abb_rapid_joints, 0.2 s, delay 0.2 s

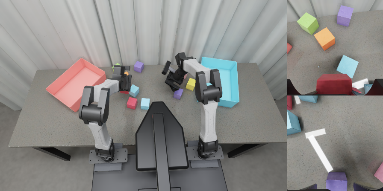R joints 9 129 97 -48 -20 -56, 433 -157 109, 10 36 -93, 92 -39 -5, 74. L joints -11 104 59 -7 0 -1, 408 174 141, 60 -10 -79, -16 -99 1, 46. Camera -179 47 1062, 50 1 -87, -3 -100 -2
T_ROB_R: MoveAbsJ [8.7,128.7,96.6,-48.2,-19.8,-56.1], vmax, fine, tool0;
T_ROB_R: g_MoveTo 74.0;
T_ROB_L: MoveAbsJ [-10.6,104.2,59.0,-6.8,-0.2,-1.4], vmax, fine, tool0;
T_ROB_L: g_MoveTo 45.8;

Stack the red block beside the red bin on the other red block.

T_ROB_R: MoveAbsJ [-3.9,141.0,118.1,-58.3,-15.4,-63.9], vmax, fine, tool0;
T_ROB_R: g_MoveTo 73.8;
T_ROB_L: MoveAbsJ [-18.0,100.7,50.2,-1.6,0.5,0.6], vmax, fine, tool0;
T_ROB_L: g_MoveTo 30.3;
